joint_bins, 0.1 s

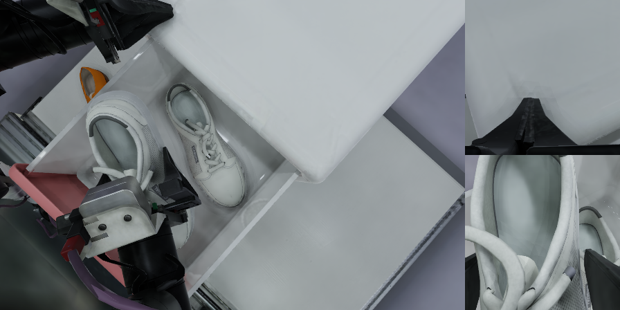R joints 50 107 146 -50 -11 -2, 290 85 495, 47 86 -21, 87 -48 -1, 73. L joints -9 101 137 -44 14 4, 457 192 508, 90 -40 -15, -41 -91 -2, 0. Camera 364 -12 870, 4 4 -100, 68 -74 0

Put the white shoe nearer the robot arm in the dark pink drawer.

129 128 123 124 128 124 90 128 128 128 128 128 128 0
